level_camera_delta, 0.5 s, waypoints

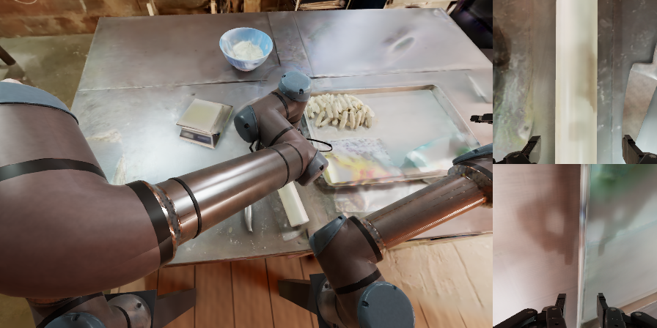R 971 691 573, -37 70 61, -91 -39 -10, 37. L 125 666 382, 0 100 0, -96 1 -28, 87. Camera 756, 3 89 45, 100 -3 0

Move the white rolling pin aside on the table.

R500500500500500500499 L506508497500500500500
